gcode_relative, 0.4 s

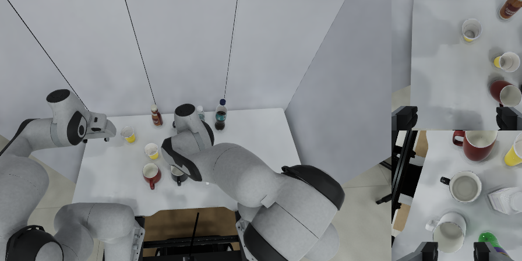R 280 -28 232, -8 -4 -100, 95 30 -8, 34. L 324 370 314, 0 0 -100, 2 -100 0, 78. Camera -151 -41 1105, 53 -1 -85, -6 -100 -2

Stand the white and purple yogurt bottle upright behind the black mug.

T1 G91 G1 X9.7 Y-46.7 Z13.7 A0.0 B-1.0 C-6.0 S33.9
T2 G91 G1 X0.0 Y0.0 Z0.0 A0.0 B0.0 C0.0 S77.7
